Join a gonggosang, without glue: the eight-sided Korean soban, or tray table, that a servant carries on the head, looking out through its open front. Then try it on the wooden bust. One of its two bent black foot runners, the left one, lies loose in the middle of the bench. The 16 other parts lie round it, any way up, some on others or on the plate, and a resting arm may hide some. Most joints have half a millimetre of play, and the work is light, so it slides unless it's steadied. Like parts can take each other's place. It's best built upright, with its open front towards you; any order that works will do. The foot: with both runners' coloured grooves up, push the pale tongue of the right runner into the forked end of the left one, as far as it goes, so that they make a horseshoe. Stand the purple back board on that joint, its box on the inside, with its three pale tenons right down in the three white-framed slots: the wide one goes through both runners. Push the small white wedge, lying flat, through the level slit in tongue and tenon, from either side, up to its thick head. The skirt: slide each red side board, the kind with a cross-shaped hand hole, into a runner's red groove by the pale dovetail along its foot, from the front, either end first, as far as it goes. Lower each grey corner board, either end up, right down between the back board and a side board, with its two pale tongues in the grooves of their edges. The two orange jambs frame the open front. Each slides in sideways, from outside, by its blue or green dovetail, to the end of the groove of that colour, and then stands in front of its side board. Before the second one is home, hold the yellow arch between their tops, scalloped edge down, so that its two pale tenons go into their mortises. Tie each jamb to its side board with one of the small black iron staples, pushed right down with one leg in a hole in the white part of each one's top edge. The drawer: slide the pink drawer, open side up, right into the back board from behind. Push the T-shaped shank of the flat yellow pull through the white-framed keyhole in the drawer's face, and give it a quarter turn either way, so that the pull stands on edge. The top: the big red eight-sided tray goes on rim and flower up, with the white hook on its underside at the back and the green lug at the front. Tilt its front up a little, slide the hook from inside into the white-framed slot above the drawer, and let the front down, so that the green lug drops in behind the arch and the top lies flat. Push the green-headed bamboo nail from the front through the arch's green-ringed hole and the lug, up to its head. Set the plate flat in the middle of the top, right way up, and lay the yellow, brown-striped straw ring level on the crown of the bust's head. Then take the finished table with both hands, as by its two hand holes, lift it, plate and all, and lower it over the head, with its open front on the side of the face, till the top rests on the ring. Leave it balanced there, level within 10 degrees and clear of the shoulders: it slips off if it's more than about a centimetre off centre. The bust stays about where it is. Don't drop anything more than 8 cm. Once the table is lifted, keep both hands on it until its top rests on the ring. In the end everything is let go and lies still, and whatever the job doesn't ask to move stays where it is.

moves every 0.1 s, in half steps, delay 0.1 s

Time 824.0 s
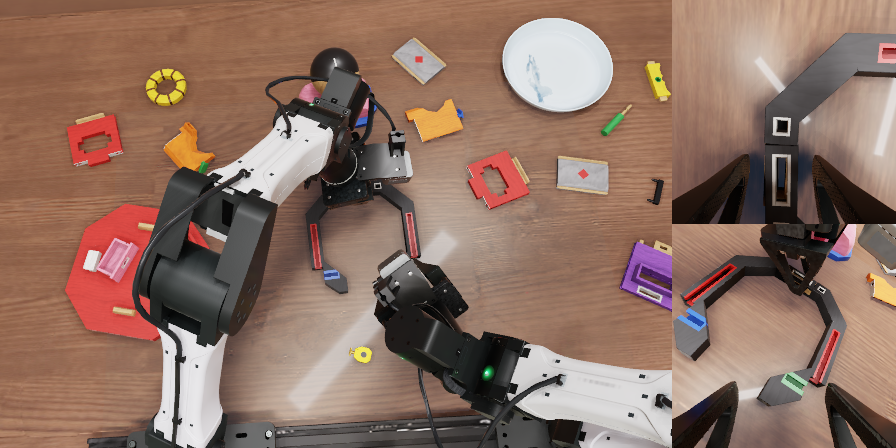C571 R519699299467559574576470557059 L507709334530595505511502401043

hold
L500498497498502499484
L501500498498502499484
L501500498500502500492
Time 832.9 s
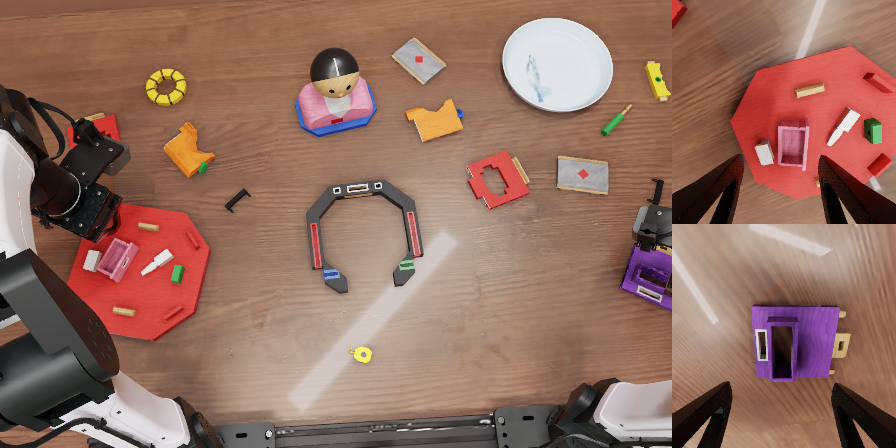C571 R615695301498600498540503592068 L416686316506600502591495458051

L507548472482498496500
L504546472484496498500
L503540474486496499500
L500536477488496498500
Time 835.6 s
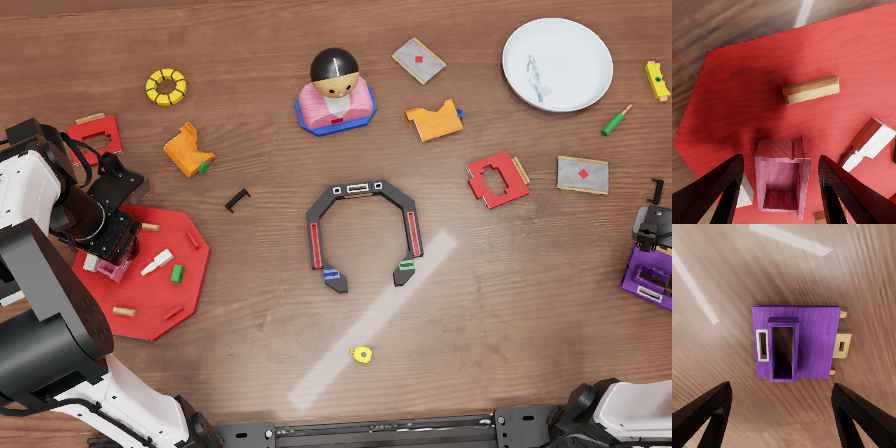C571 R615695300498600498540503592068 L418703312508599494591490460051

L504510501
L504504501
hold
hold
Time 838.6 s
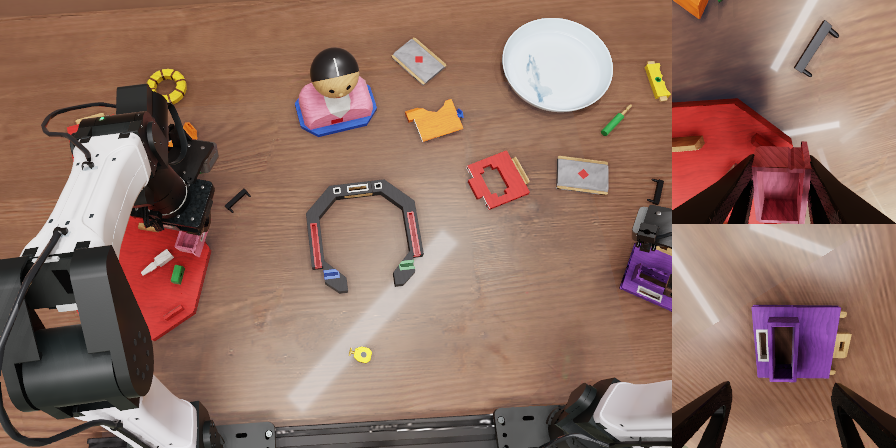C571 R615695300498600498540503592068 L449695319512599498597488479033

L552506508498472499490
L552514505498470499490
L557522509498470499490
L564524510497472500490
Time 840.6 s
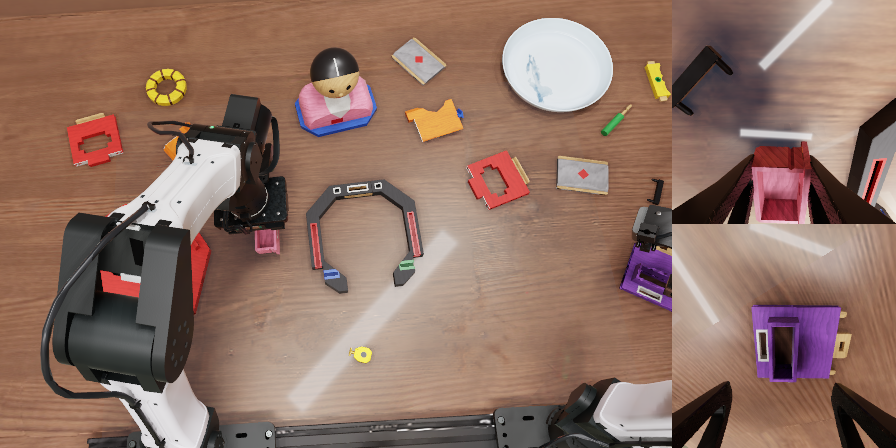C571 R615695300498600498540503592068 L472706323513599499599488506033

L487502500501496506490
L489500501
L490500503
L493498502
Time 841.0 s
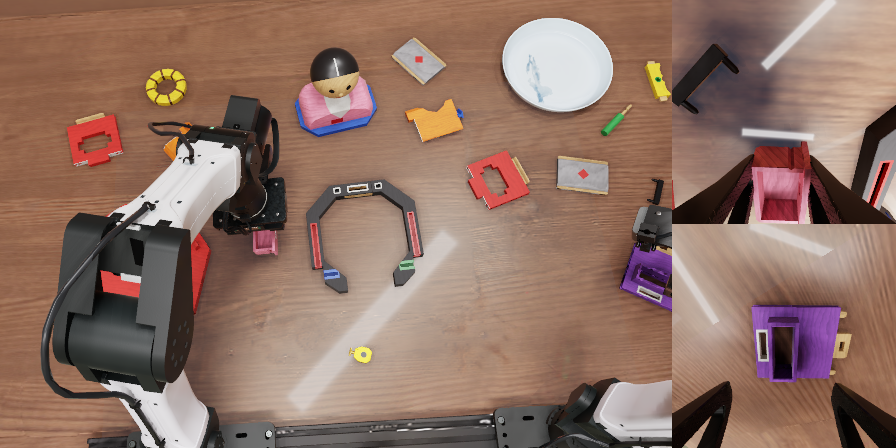C571 R615695300498600498540503592068 L471706323511599498599489507033

L496498502
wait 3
L503504500498502499490
L504510498497502500490
L504512498
L503512500
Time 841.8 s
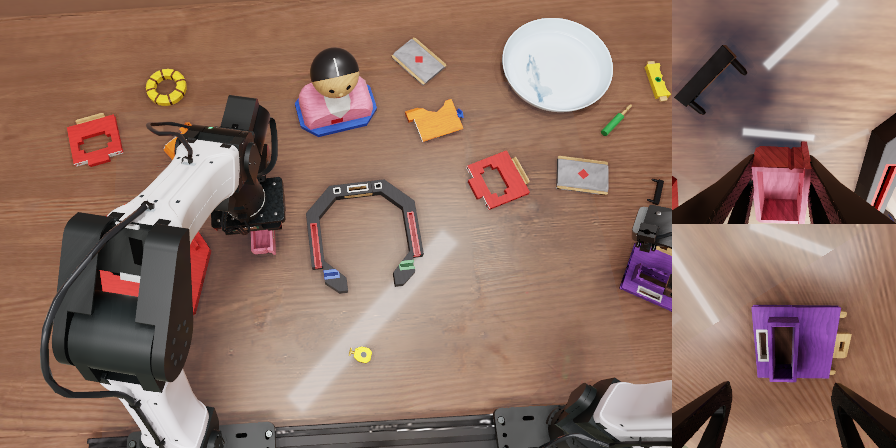C571 R615695300498600498540503592068 L470707323510600498599490508033

L504512498
L504512498
L504514498
L504514495
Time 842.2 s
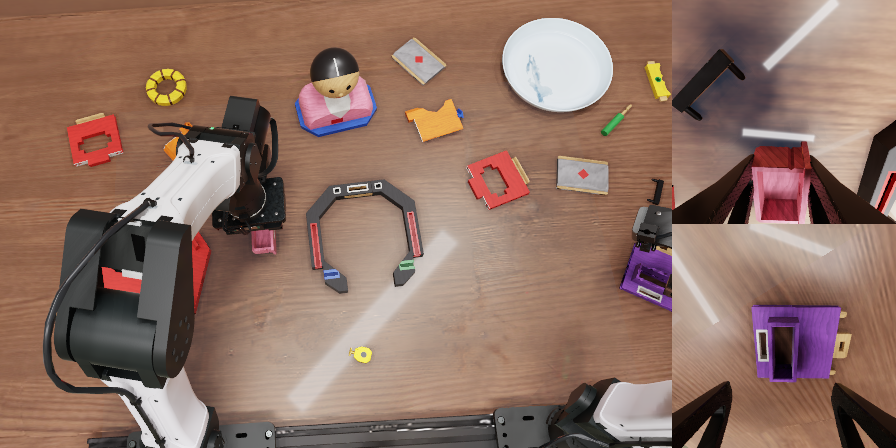C571 R615695300498600498540503592068 L470708323510600499599490508033

L504514495
L504510495
L504508495
L504508495
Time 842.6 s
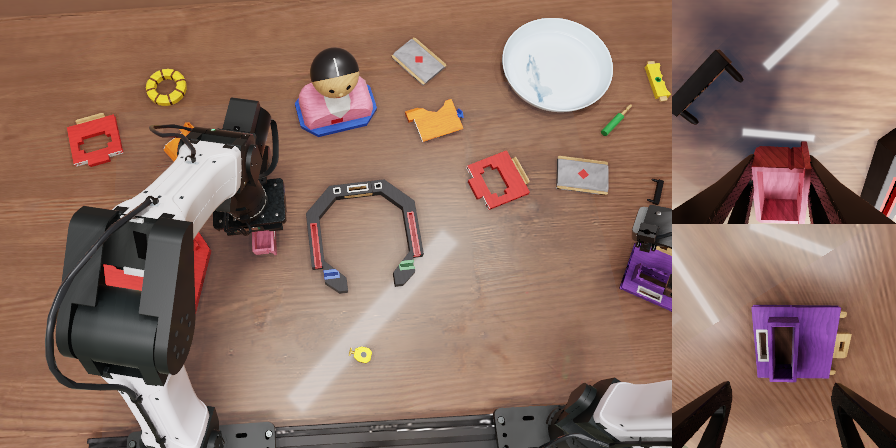C571 R615695300498600498540503592068 L470709323510600499599490508033

L504506495
L504506495
L502506497
L502506497
L501506496
L500500500500500500490
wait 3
L500500500500500500520
L501500498500500500520
L500474513506502499517
L500446528512504497500
L500434528514504498500
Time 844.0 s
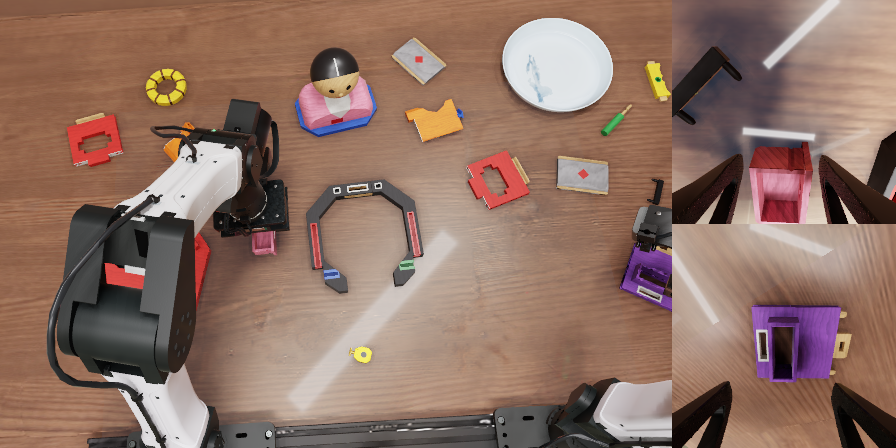C571 R615695300498600498540503592068 L470709323510599498599491508052

L502424532515504497500
L500414528517502498500
L500408528517502498500
L506426515519512492511
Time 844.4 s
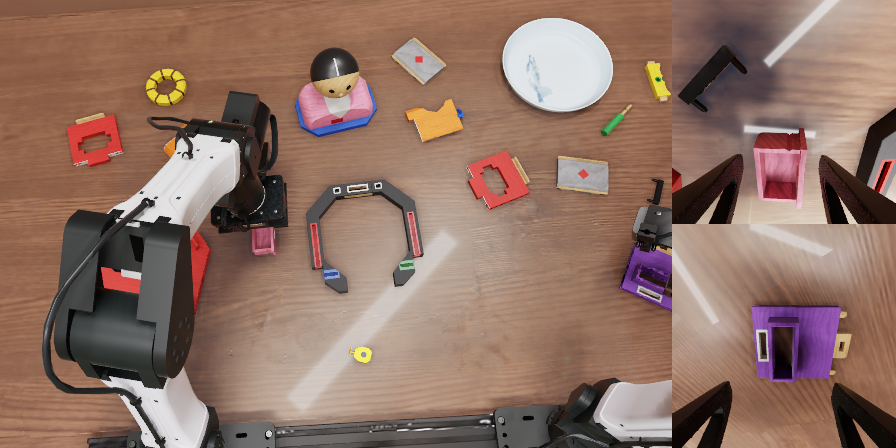C571 R615695300498600498540503592068 L470704323509599496599491508052

L512448504520522485511
L516456490521534483505
L518462481522542482500
L525458479526548480500
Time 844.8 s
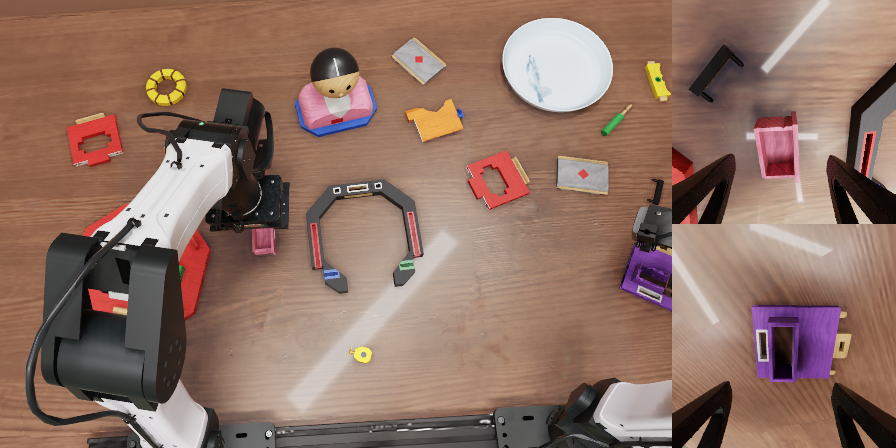C571 R615695300498600498540503592068 L471700321513599500599487497063

L527456478527552478500
L534458473527554478500
L536462470526554477500
L540464466526554477500
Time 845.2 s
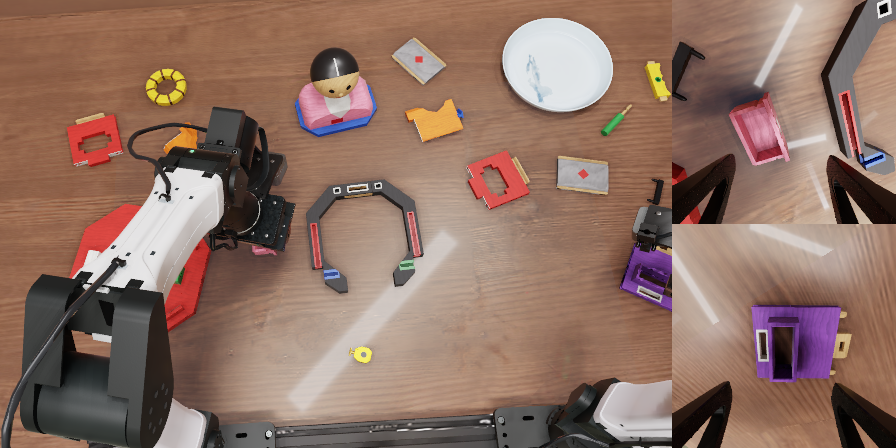C571 R615695300498600498540503592068 L474697315522597506594481473063

L543464465529554477500
L545466462529554477500
L545466459529554477500
L549470457527556476500
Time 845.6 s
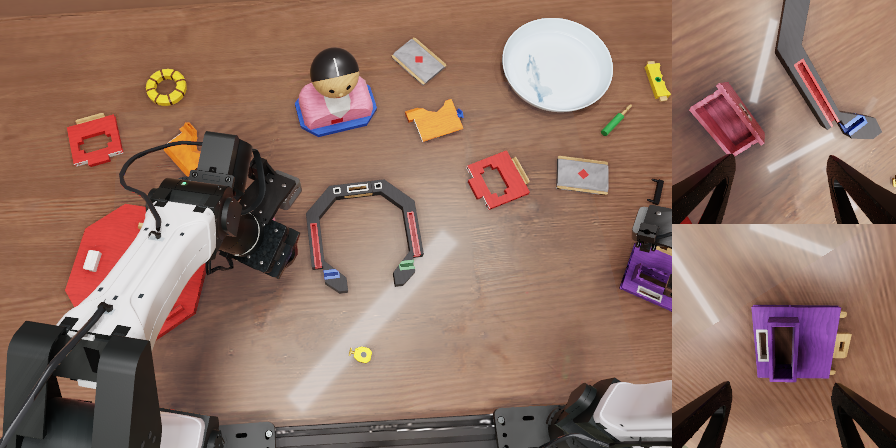C571 R615695300498600498540503592068 L477696308532594509584477450063

L550470456527556476500
L552472454527556476500
L553472453530556475500
L553472453530556475500
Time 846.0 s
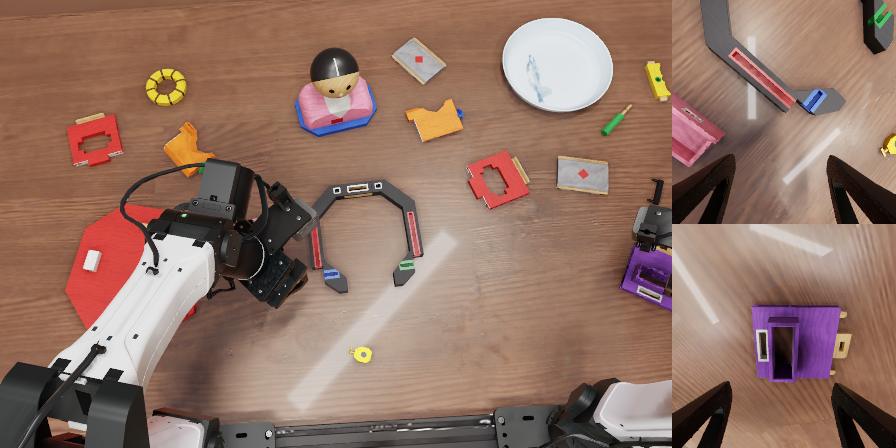C571 R615695300498600498540503592068 L481696300541591508569475432063

L553474453528554474500
L553476453528554474500
L553476453528554474500
L550476453528554474500
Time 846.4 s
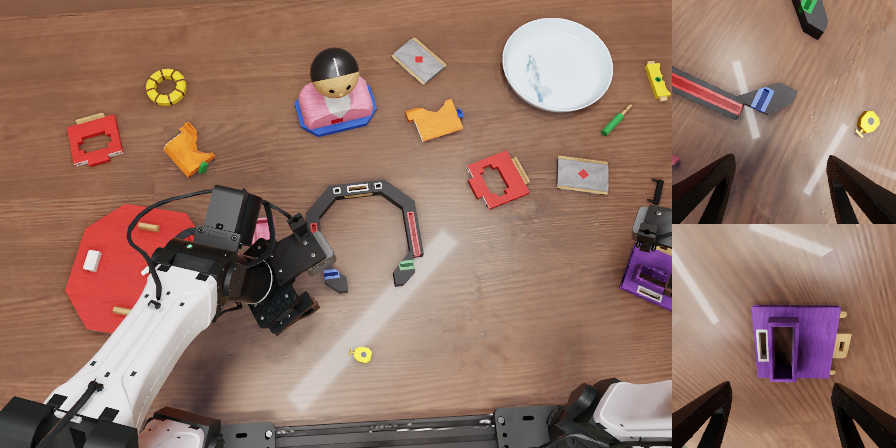C571 R615695300498600498540503592068 L487696290551586505545479413063

L550476456527554473500
L548478456527554473500
L548478456527554473500
L545482459527554473500
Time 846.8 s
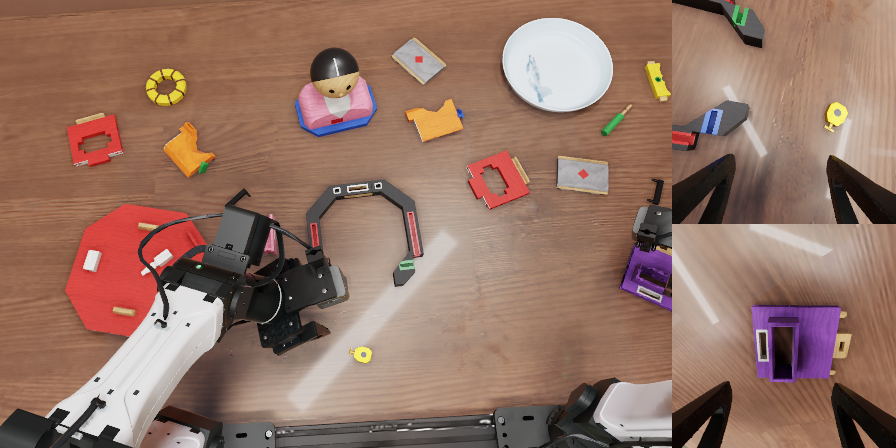C571 R615695300498600498540503592068 L492697282559581499520484403063

L542488460524554473500
L532486472517540478500
L530486472515540478500
L531484474519544477500
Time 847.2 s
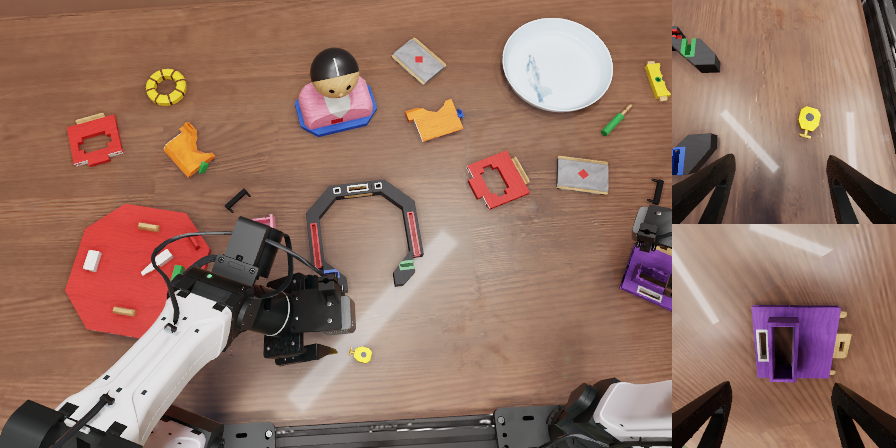C571 R615695300498600498540503592068 L495698277564576492498491400063

L529484480516536480500
L526482483516532480500
L525482484515530478500
L520488485510524485500
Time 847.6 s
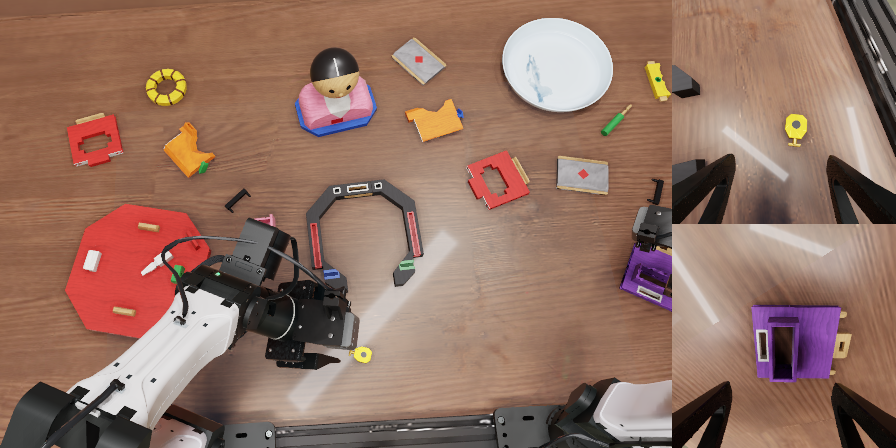C571 R615695300498600498540503592068 L497699274566574486482497402063

L513492487506516489500
L509494489503508492500
L507498488499506494500
L506502489498504496500
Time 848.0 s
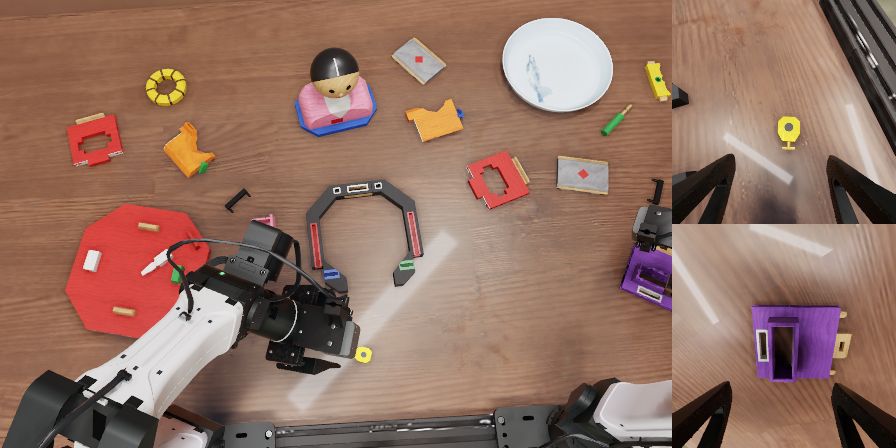C571 R615695300498600498540503592068 L497700272566573483476499403063

L506500492
L507494495
L508490496
L508488499
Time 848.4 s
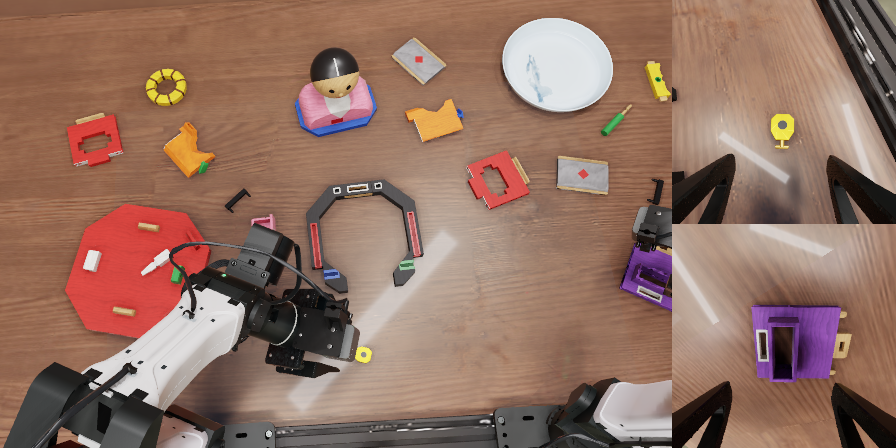C571 R615695300498600498540503592068 L497701271566573481476497403063

L508488499
L508488499
L508488499
L507488501
L504490501
L504490501
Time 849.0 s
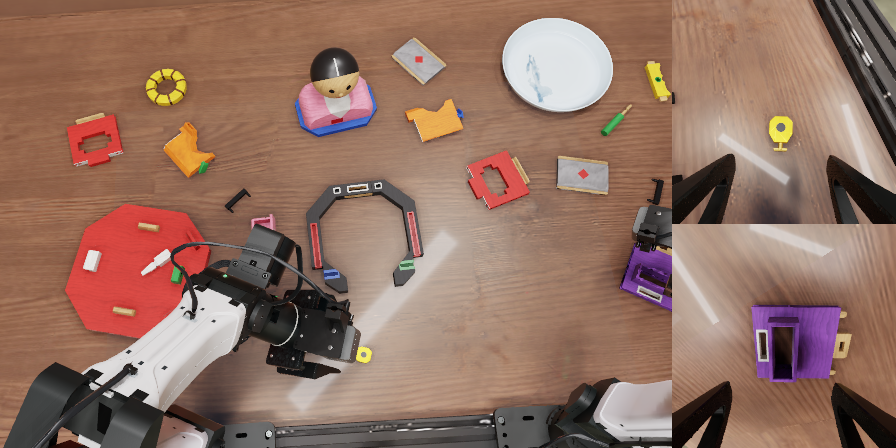C571 R615695300498600498540503592068 L497701271566573481475497403063

L503492502
L502496501
hold
hold
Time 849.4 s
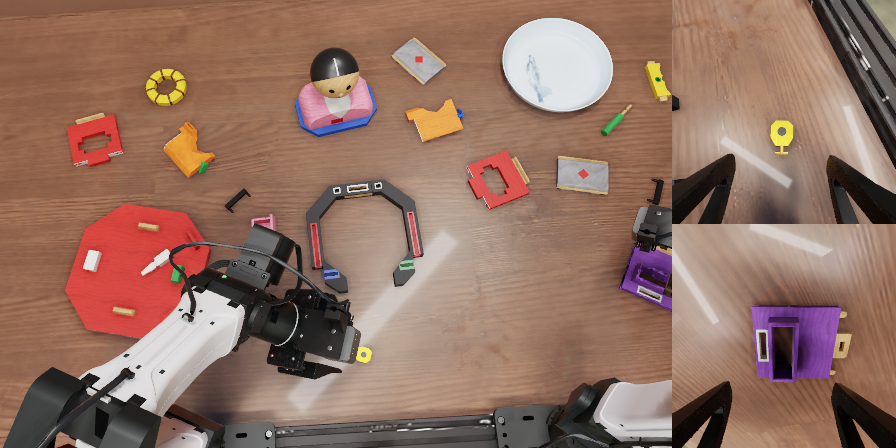C571 R615695300498600498540503592068 L497700271567571481474499403063

L513514500499498502500
L522526497
L516530490493496505500
L509538482485492509500
L510538487488492508500
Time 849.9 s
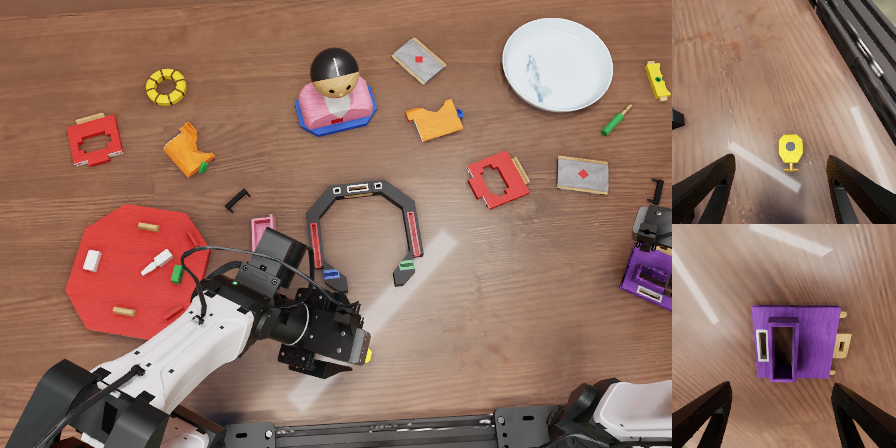C571 R615695300498600498540503592068 L502701272569570483472504404063

L507536488490492510500
L503534487488492511500
L500532490490494510500
L502532491490494510500
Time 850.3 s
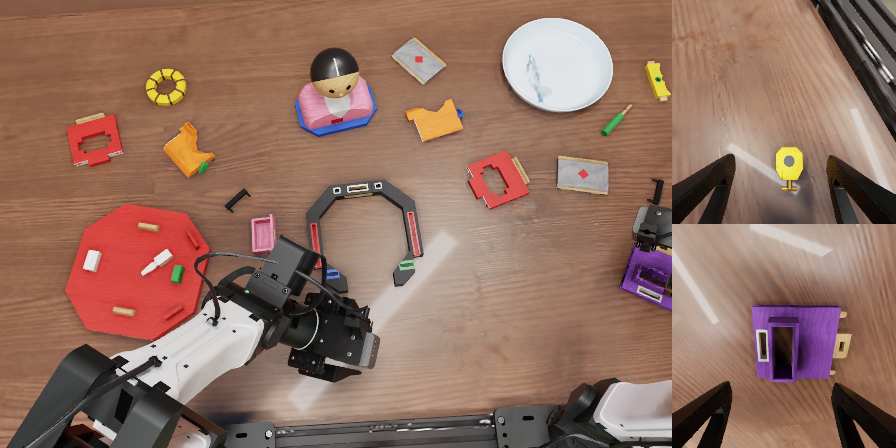C571 R615695300498600498540503592068 L505704271569570483473503404063

L499530492493494509500
L500530490493494509500
L499530492493494509500
L496528492491494511500
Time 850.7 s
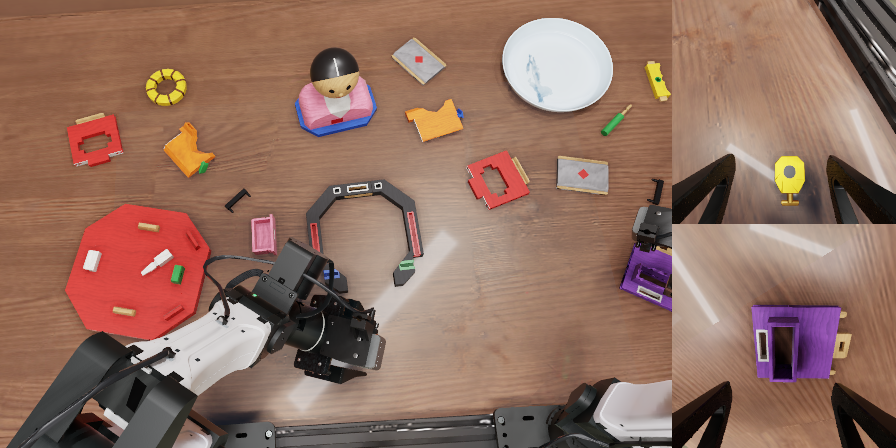C571 R615695300498600498540503592068 L506706270569570483473503404063

L492522494493494509500
L491520495494494508500
L491518495494496508500
L491518495494496508500
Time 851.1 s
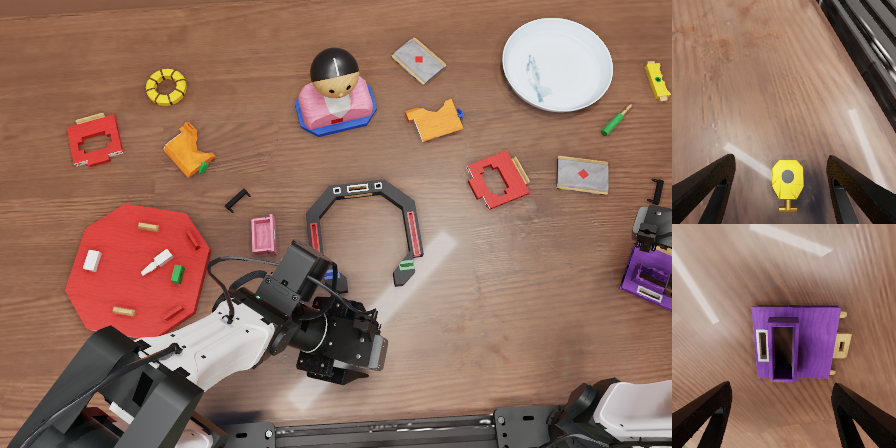C571 R615695300498600498540503592068 L507707270569570482474502404063

L491518495494496508500
L492514497497496508500
L494510498498496506500
L497506498
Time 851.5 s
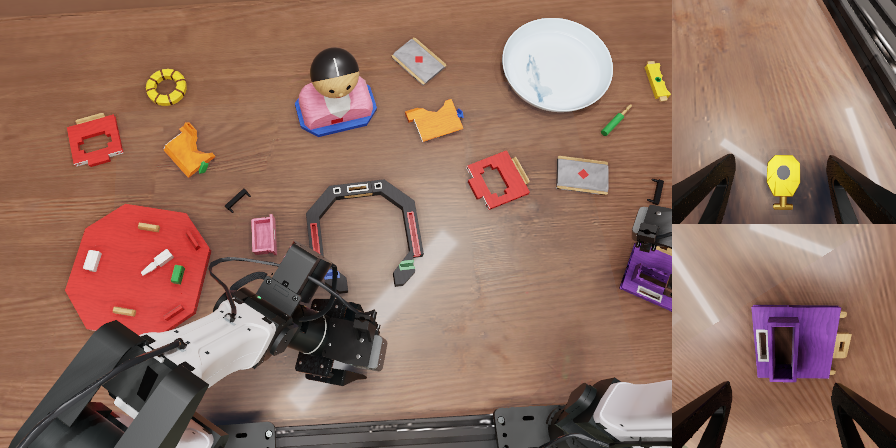C571 R615695300498600498540503592068 L506709270567572482475499403063

hold
hold
L500500500500502500460
L500502500500502500460
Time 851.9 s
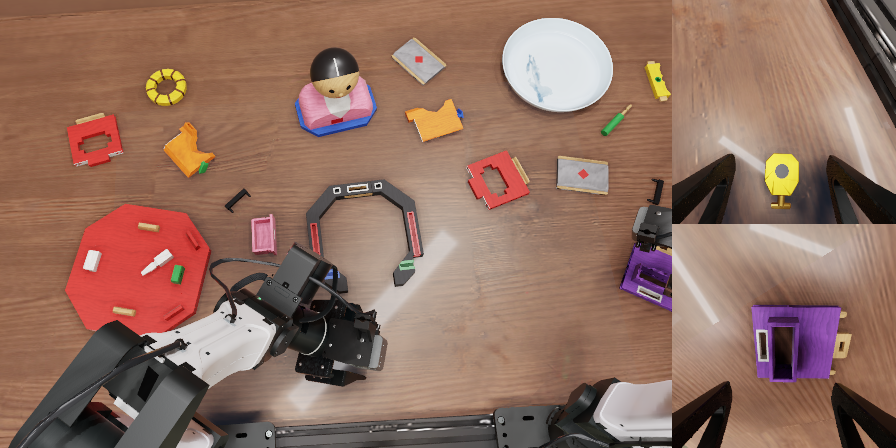C571 R615695300498600498540503592068 L506709269567572482476498403052

L499500502503502500460
L499500502502500501476
L499500502502500501479
L499500502503500500479
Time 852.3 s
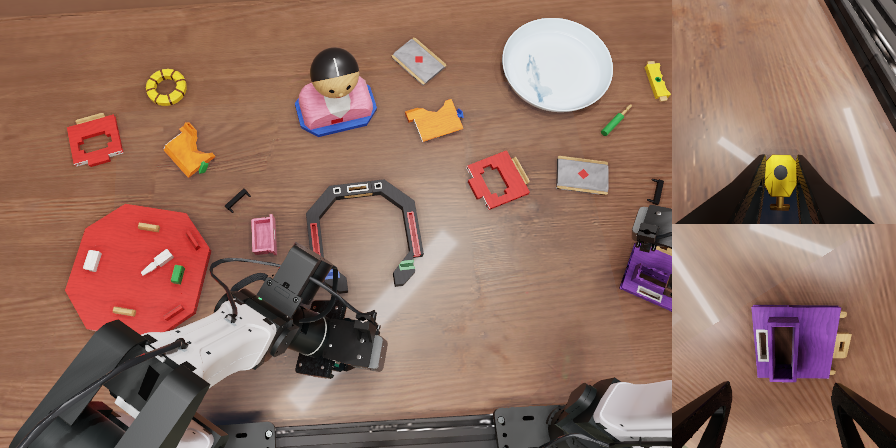C571 R615695300498600498540503592068 L506709269567572481476497403021

L499500502502500501479
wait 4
L506474515507500498490
L514448527512500494490
L519430528512500492490
L524416527510502487490
L542424534506508487490
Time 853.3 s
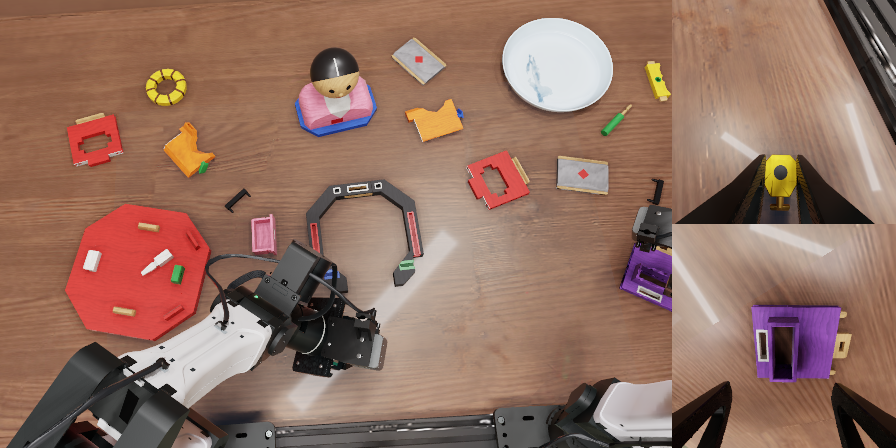C571 R615695300498600498540503592068 L505705270565574483476499403021

L562434547501514486490
L577446561501516486490
L578458562500516487490
L578462559500514487490
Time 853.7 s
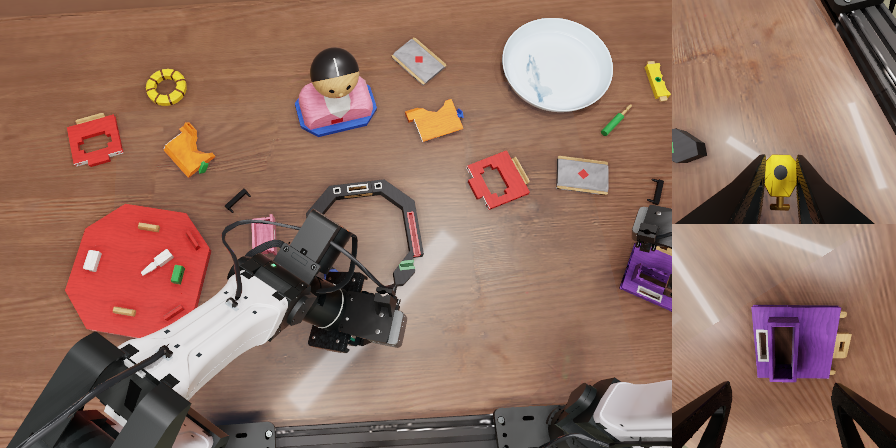C571 R615695300498600498540503592068 L511698276565574482473501404021

L559466539498510486490
L560470540497510488490
L565474547496510489490
L578474559497512488490
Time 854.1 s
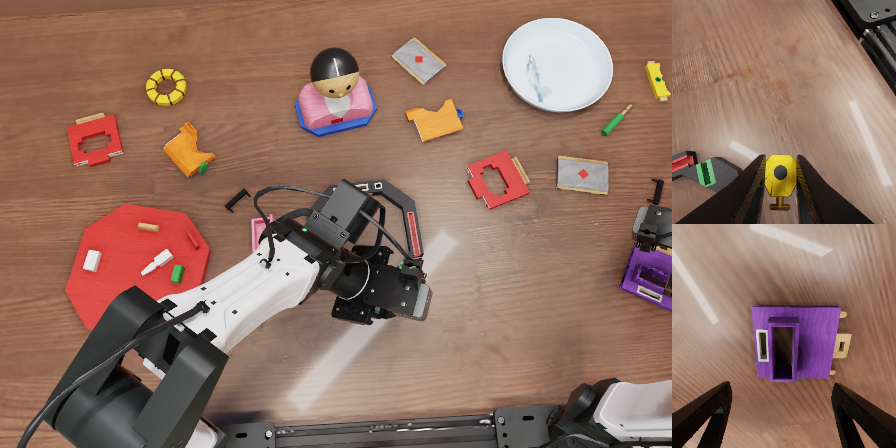C571 R615695300498600498540503592068 L520696286564574480468502405021

L560474540498508486490
L560478540498510486490
L568480543497510488490
L579482558497512488490
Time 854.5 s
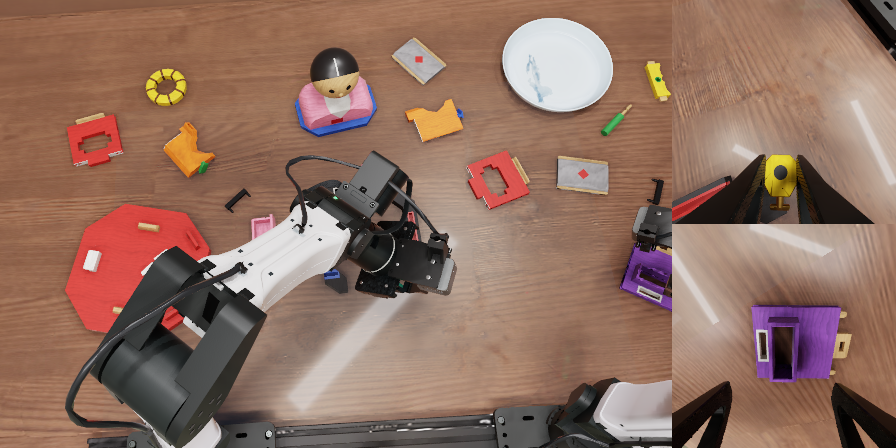C571 R615695300498600498540503592068 L528696294564574478465503407021

L560482537497508488490
L560486537497510488490
L565488544497512488490
L576492555497512488490
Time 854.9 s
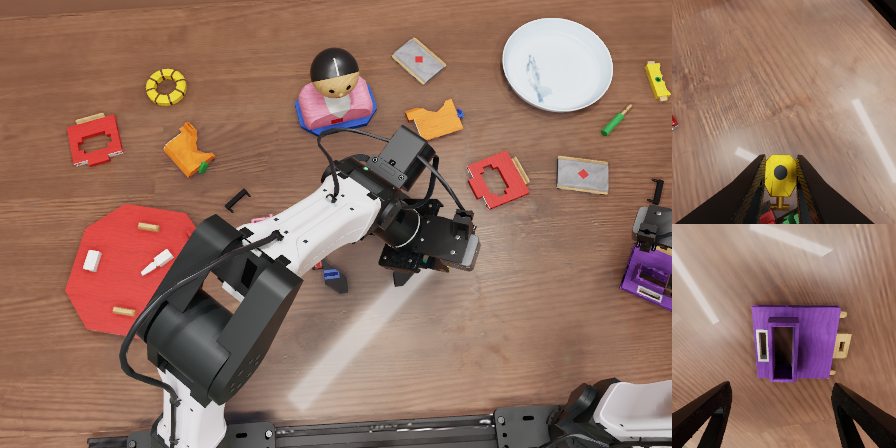C571 R615695300498600498540503592068 L536696302563574476461503408021

L558492536497510488490
L552496528497510488490
L549500526497512488490
L547502525497512488490
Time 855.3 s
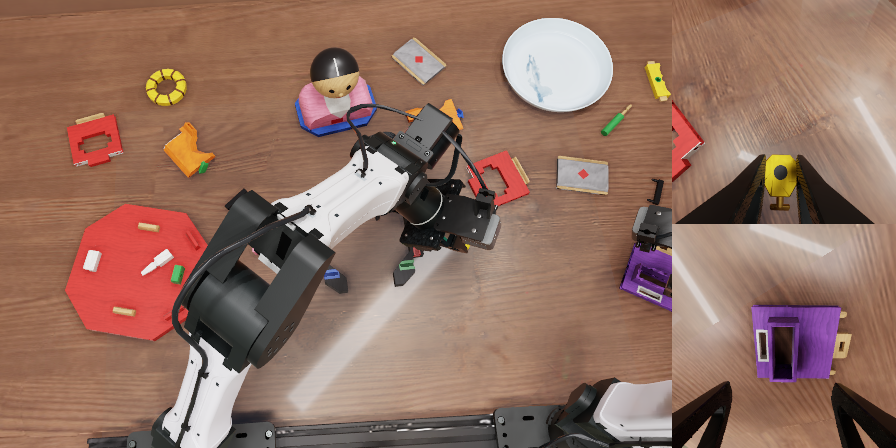C571 R615695300498600498540503592068 L543698309562574474458504409021

L529508508495508491490
L518508497493504492490
L512508492491502493490
L510512490489502494490
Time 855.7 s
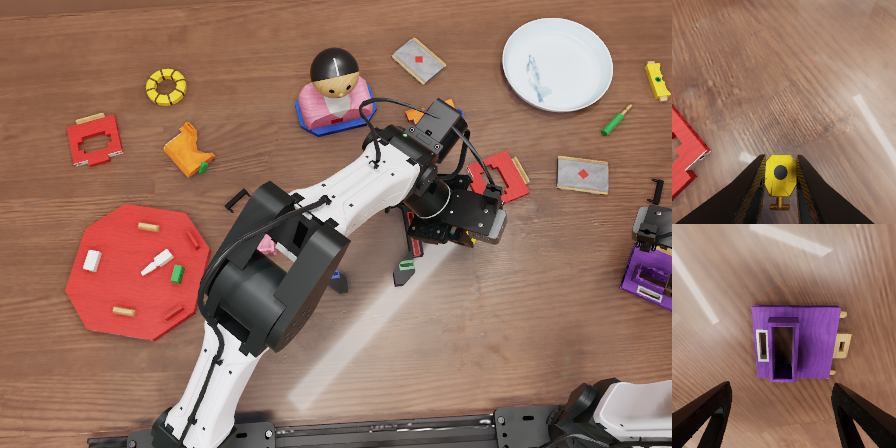C571 R615695300498600498540503592068 L545701311561574473456504410021

L507516488491502495490
L506518487491500495490
L504518485490500497490
L502520484488500498490
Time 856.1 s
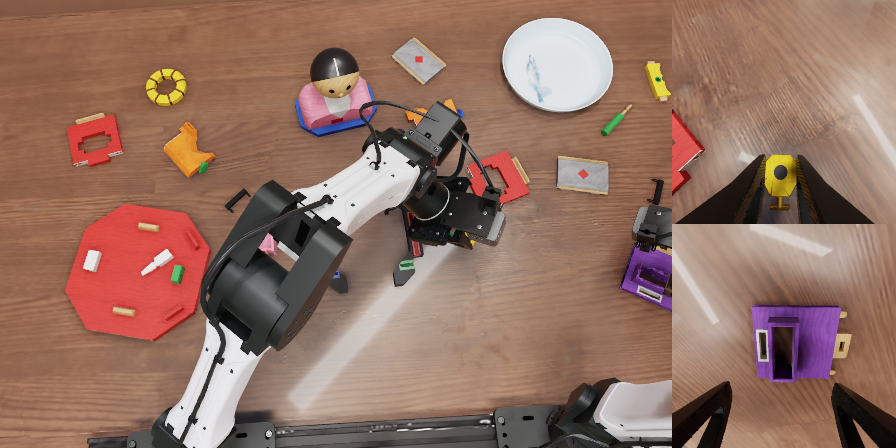C571 R615695300498600498540503592068 L545703311561574473456504410021

L503516487490500497490
L504516488490500497490
L506514489490500497490
L507510491490500497490
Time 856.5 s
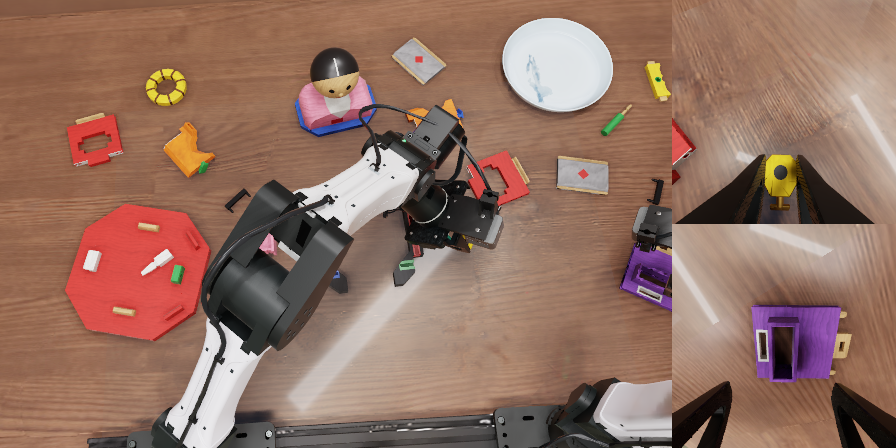C571 R615695300498600498540503592068 L545704310560574472456502410021

L507508491491500495490
L506506492491500495490
L506504492491500495490
L506500492492500497490
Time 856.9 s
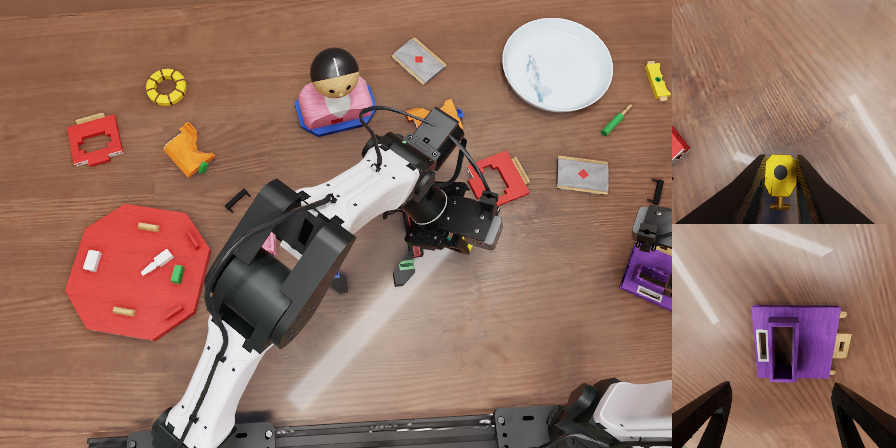C571 R615695300498600498540503592068 L545706310560574471456501410021

L505496497
L506494499
L504496501
L503496502
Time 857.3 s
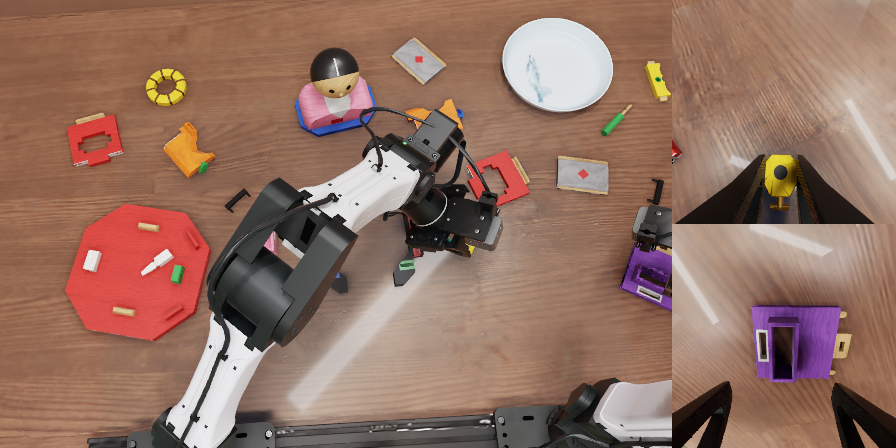C571 R615695300498600498540503592068 L545706309561572468456498410021

L502498504
L502498504
L502496504
L502496504
L502496504
L502496504
hold
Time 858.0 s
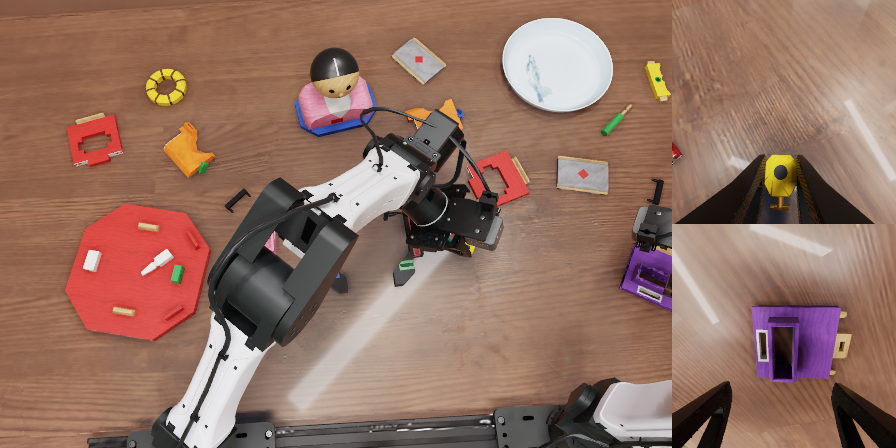C571 R615695300498600498540503592068 L545706309562572468456499410021

hold
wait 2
L497508500505500504490
L497512500507500508490
L497514500508500509490
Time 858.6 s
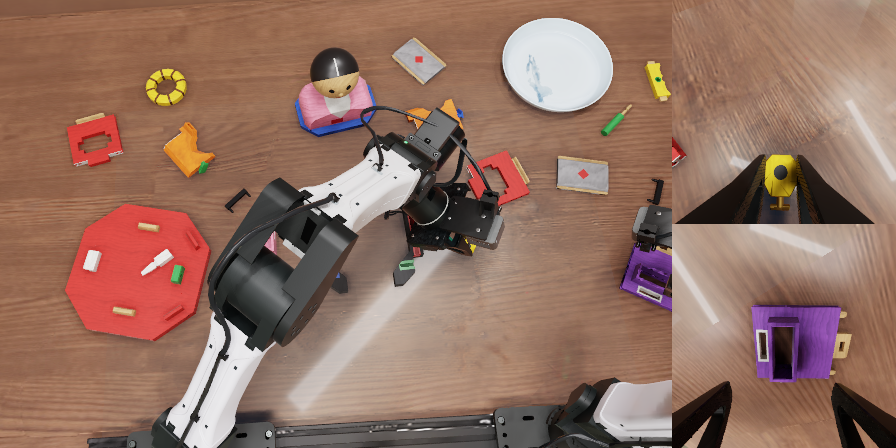C571 R615695300498600498540503592068 L546706309561573469456499410021

L496516502507500508490
L496516502503498505490
L495516503
L496516502
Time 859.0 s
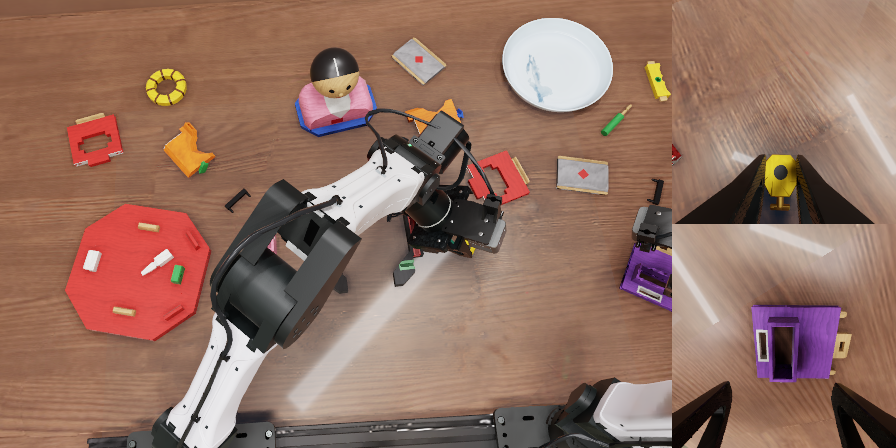C571 R615695300498600498540503592068 L546707309559575470455500411021

L496516502
L496516502
L494516501
L494514501
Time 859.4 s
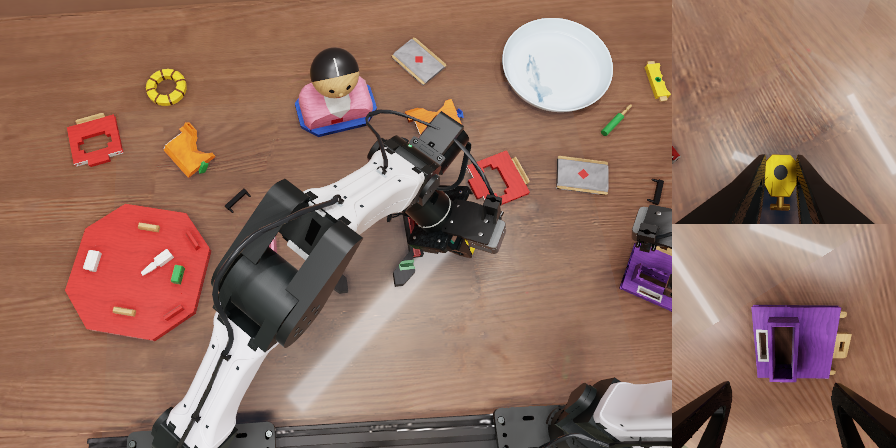C571 R615695300498600498540503592068 L546708309559575470455500411021

L494512501
L494512501
L494512501
L494512498
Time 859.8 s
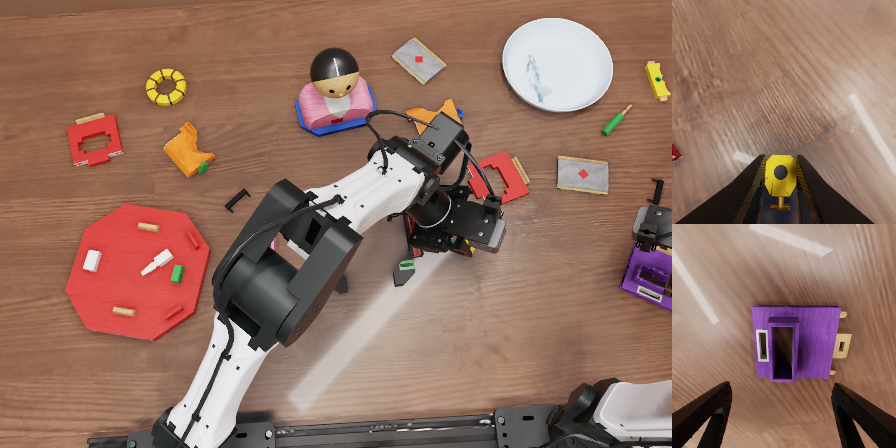C571 R615695300498600498540503592068 L546708310560575471455501410021

L492510497
L494510495
L495506496
L497504498
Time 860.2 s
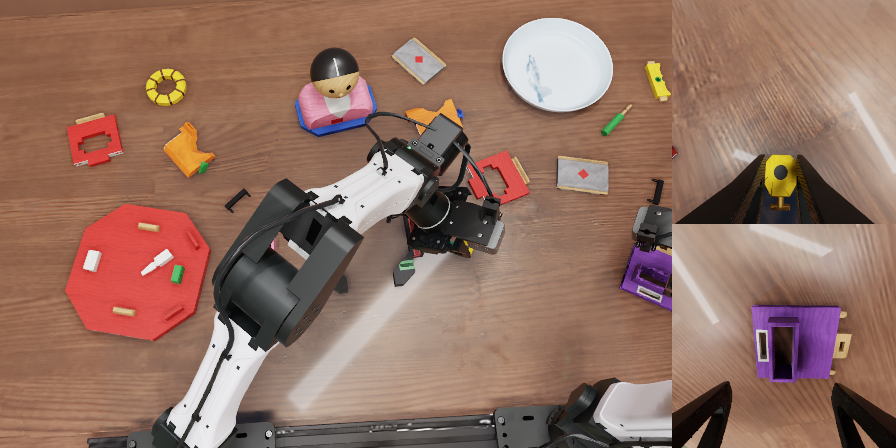C571 R615695300498600498540503592068 L546709309559576471456500410021

hold
hold
L500500500
hold
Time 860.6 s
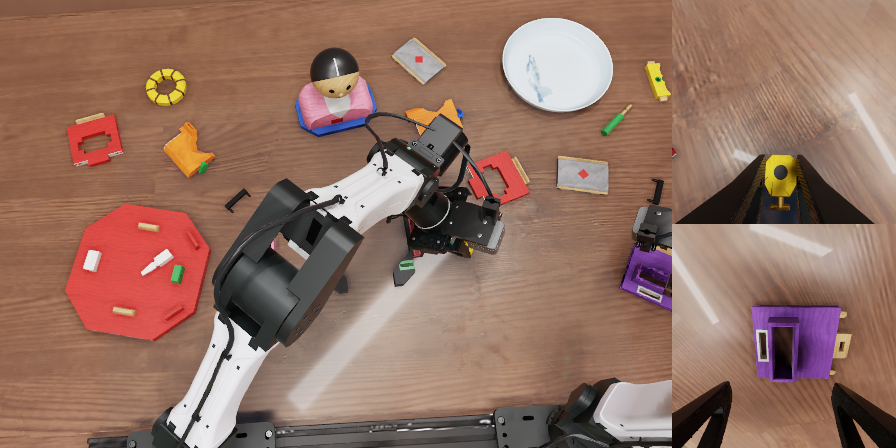C571 R615695300498600498540503592068 L546709309559575471456500410021

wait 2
R498520503
R496536505499500502500
R492540497495500503500
R489542491493502505500
R491536495
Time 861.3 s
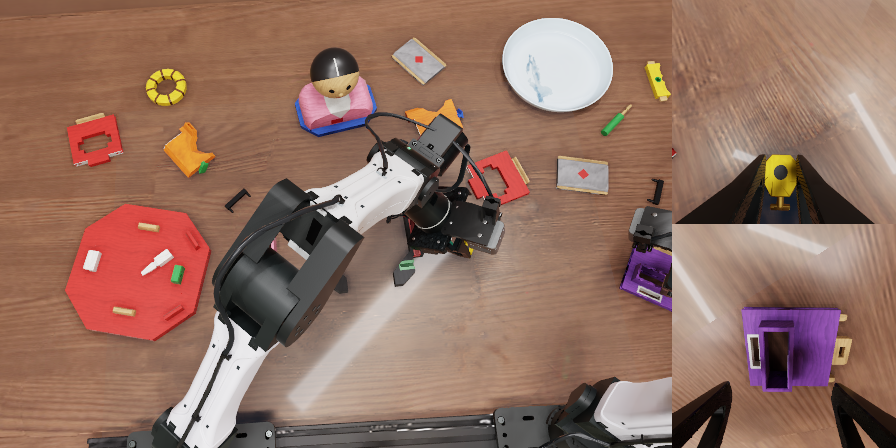C571 R616699301498600499540502592068 L546709309559575471456500410021

R491532495
R491530493
R491528495
R491528495
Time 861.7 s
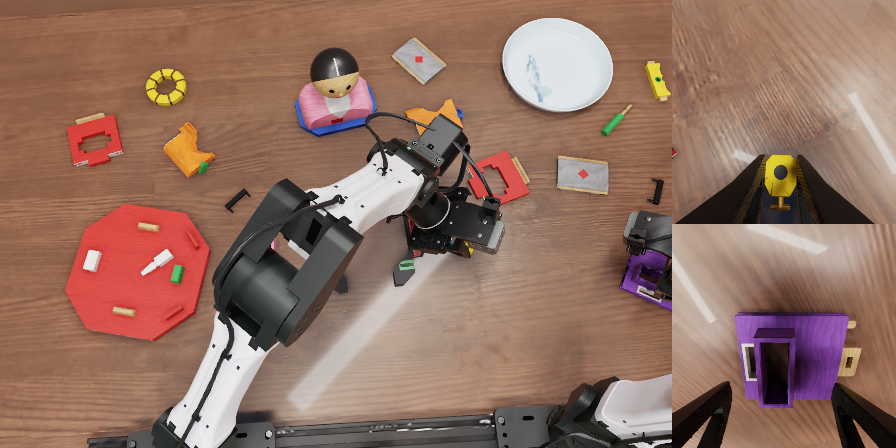C571 R616703301498600499540502591068 L546709309559575471456500410021

R492524494
R492522494
R491524495
R492520494
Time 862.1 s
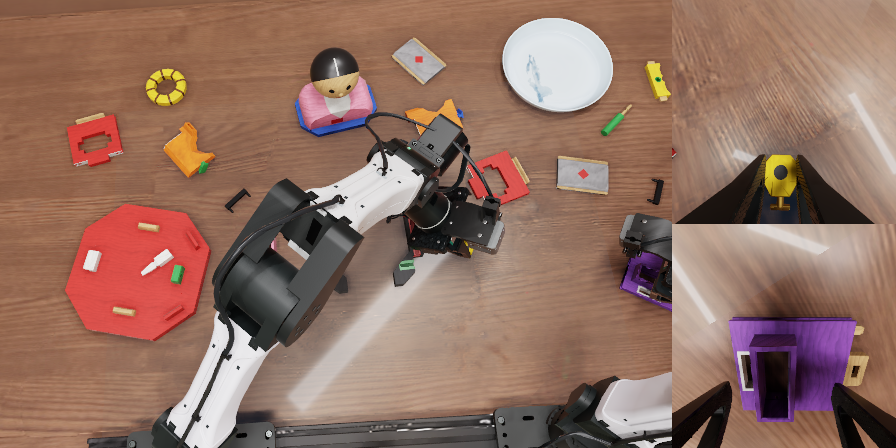C571 R616706301498600498540502591068 L546709309559575471456500410021

R491514493
R491510495
R491508495
R491508495
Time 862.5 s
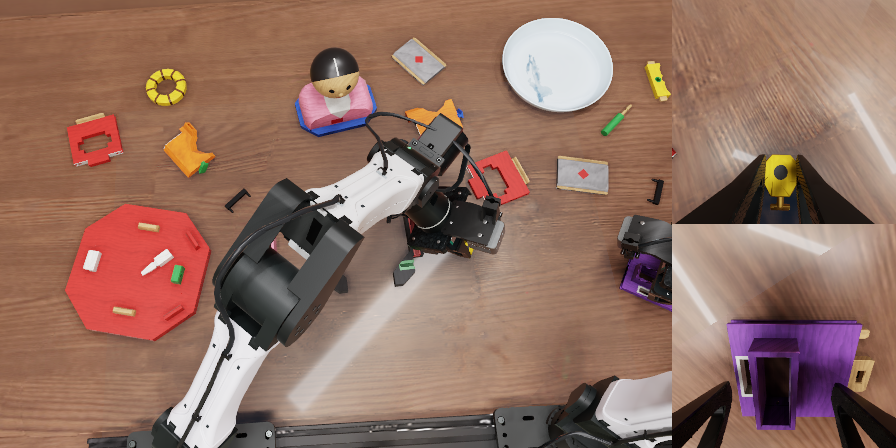C571 R615707301498600498540503591068 L546709309559575471456500410021

R491508495
R495506496
R497506498
hold
